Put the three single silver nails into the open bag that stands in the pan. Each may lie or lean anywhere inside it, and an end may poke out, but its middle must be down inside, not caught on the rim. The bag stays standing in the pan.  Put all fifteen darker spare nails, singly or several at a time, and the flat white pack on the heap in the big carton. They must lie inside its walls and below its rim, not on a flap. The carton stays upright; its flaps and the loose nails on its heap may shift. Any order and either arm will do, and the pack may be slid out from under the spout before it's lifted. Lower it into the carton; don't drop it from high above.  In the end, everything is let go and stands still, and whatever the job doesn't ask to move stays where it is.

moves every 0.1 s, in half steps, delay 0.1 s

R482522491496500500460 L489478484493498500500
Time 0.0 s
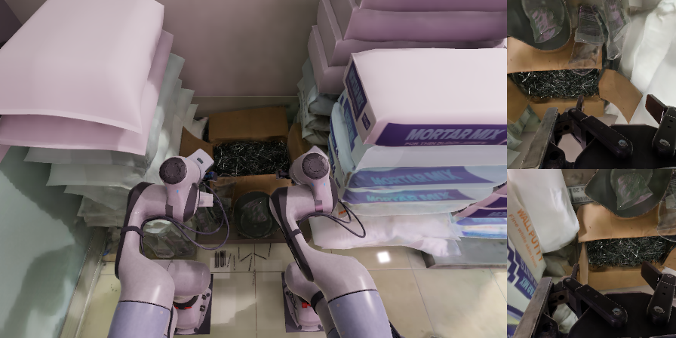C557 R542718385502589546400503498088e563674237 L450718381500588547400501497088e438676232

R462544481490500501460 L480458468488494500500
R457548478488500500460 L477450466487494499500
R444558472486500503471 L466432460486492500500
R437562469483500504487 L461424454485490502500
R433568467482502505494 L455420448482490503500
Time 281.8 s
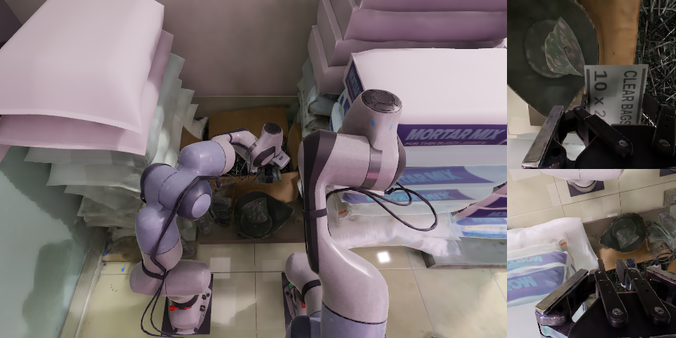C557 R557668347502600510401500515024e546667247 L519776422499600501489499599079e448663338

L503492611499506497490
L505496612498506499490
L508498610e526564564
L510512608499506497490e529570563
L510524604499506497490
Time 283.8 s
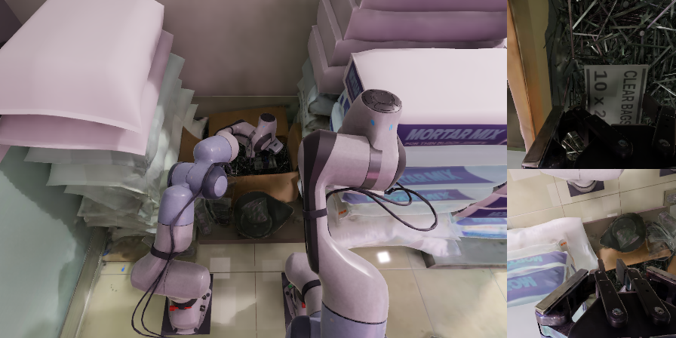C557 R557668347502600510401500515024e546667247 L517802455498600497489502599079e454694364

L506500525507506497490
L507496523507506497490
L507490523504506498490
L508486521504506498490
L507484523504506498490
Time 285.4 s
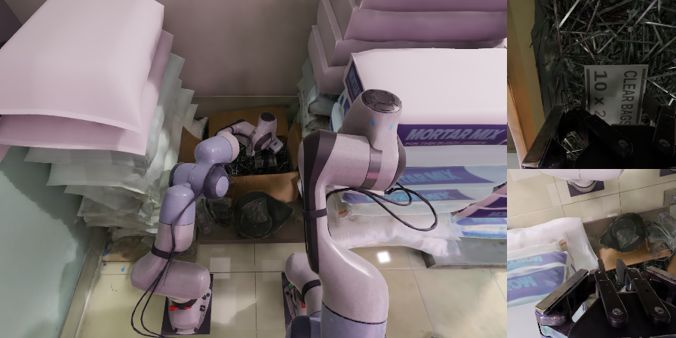C557 R557668347502600510401500515024e546667247 L517802459499600500492500600079e455695365

L501500498500500500508
hold
hold
hold
hold
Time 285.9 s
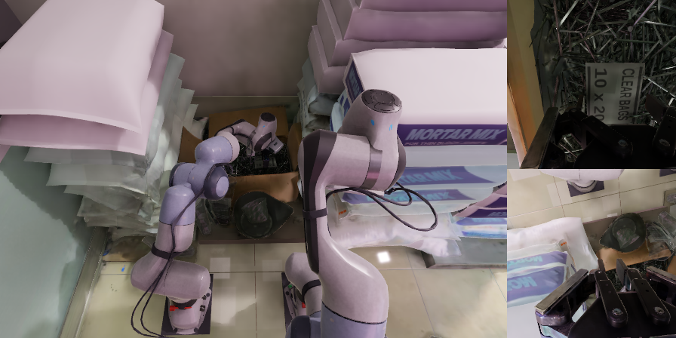C557 R557668347502600510401500515024e546667247 L518802459499600500492500600087e455695365

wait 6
L499484497
L500468496
L501428491
L499388487
L496372481
L492372476
L489392476
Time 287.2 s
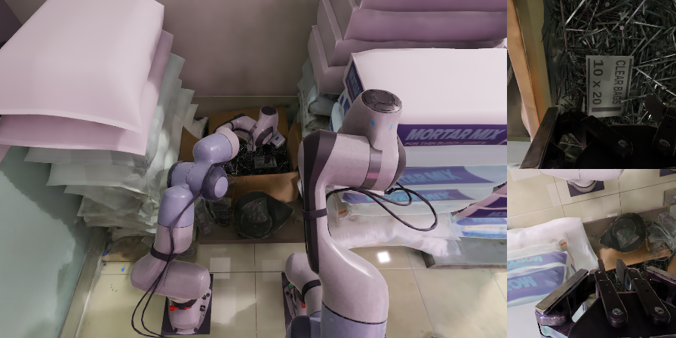C557 R557668347501600510401500515024e546667247 L519789459500600502491499600087e455690362

L488416478
L487452480
L487478483
L488494485
L490500486
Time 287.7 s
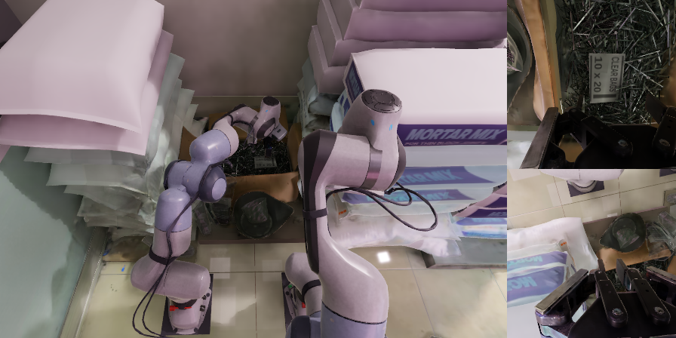C557 R557668347501600510401500515024e546667247 L519776458499600502491498600087e455684358

L490498486
L491498487
L494498491
L496498495
L497496498
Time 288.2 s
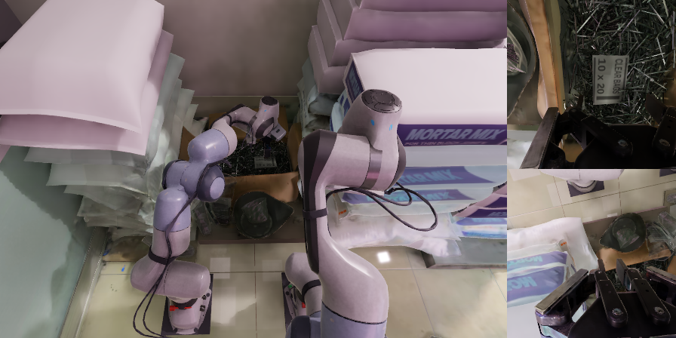C557 R557668347501600510401500515024e546667247 L518776456500600500491500600087e453684359

L498496499
L498496499
L497496501
hold
hold
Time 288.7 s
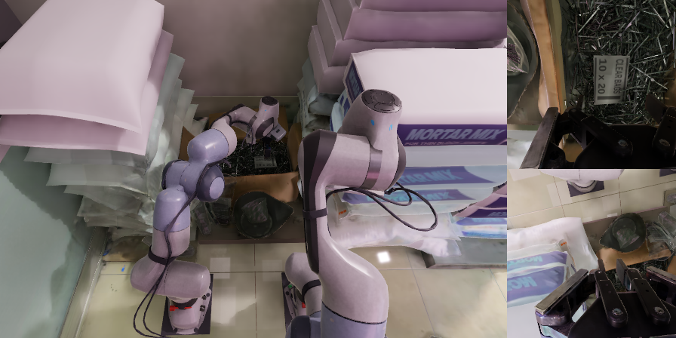C557 R557668347501600510401500515024e546667247 L518776456500600500492500600087e453683358

hold
hold
hold
hold
hold
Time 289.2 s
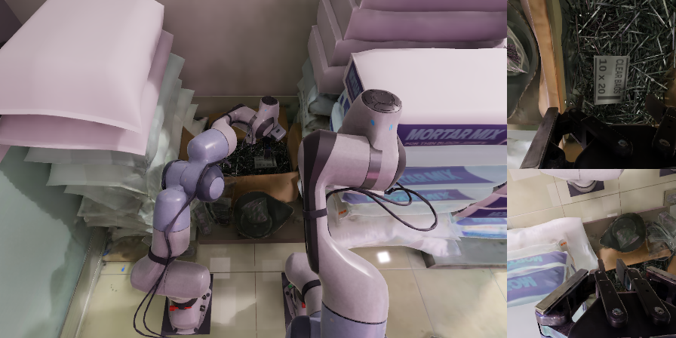C557 R557668347501600510401500515024e546667247 L518776456500600500492500600087e453683358

hold
hold
hold
hold
hold
